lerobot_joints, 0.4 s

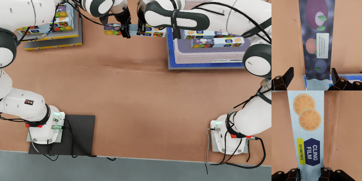R joints 28 21 22 -96 2 126 137, 447 15 278, -1 23 -97, -100 -2 1, 37. L joints -9 10 -37 -111 -5 128 -131, 435 64 283, -1 -24 -97, 100 -1 -1, 80. Camera -196 -1 1142, 33 1 -94, 5 -100 0
{"right_j1.pos": 28.2, "right_j2.pos": 20.7, "right_j3.pos": 21.9, "right_j4.pos": -95.8, "right_j5.pos": 1.8, "right_j6.pos": 125.9, "right_j7.pos": 136.7, "right_grip.pos": 42, "left_j1.pos": -9.0, "left_j2.pos": 10.5, "left_j3.pos": -37.4, "left_j4.pos": -110.9, "left_j5.pos": -5.1, "left_j6.pos": 128.2, "left_j7.pos": -131.1, "left_grip.pos": 90}

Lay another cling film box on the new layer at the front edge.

{"right_j1.pos": 28.1, "right_j2.pos": 20.7, "right_j3.pos": 22.1, "right_j4.pos": -95.6, "right_j5.pos": 1.7, "right_j6.pos": 125.8, "right_j7.pos": 136.6, "right_grip.pos": 0, "left_j1.pos": -9.8, "left_j2.pos": 13.2, "left_j3.pos": -37.1, "left_j4.pos": -108.3, "left_j5.pos": -3.3, "left_j6.pos": 129.4, "left_j7.pos": -133.6, "left_grip.pos": 89}
